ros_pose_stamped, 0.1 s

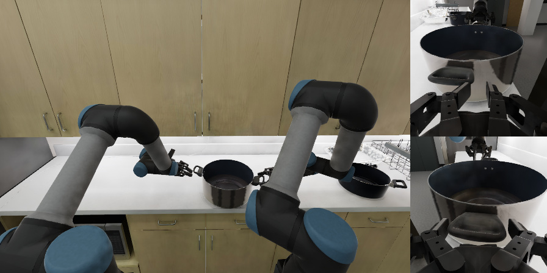R 551 -341 133, 21 90 -38, 97 -23 0, 85. L 641 50 139, -20 -91 -38, -98 21 0, 26. Camera -300 39 800, 91 -8 -41, -8 -100 0
right_pose: {position: {x: 0.5510, y: -0.3412, z: 0.1334}, orientation: {x: -0.649, y: -0.518, z: -0.437, w: 0.345}}
right_gripper: {position: 0.0848}
left_pose: {position: {x: 0.6406, y: 0.0497, z: 0.1388}, orientation: {x: 0.521, y: -0.646, z: 0.350, w: 0.434}}
left_gripper: {position: 0.0262}

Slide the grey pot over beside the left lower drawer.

right_pose: {position: {x: 0.5513, y: -0.3413, z: 0.1340}, orientation: {x: -0.650, y: -0.517, z: -0.438, w: 0.345}}
right_gripper: {position: 0.0850}
left_pose: {position: {x: 0.6513, y: 0.0528, z: 0.1436}, orientation: {x: 0.514, y: -0.652, z: 0.348, w: 0.435}}
left_gripper: {position: 0.0674}
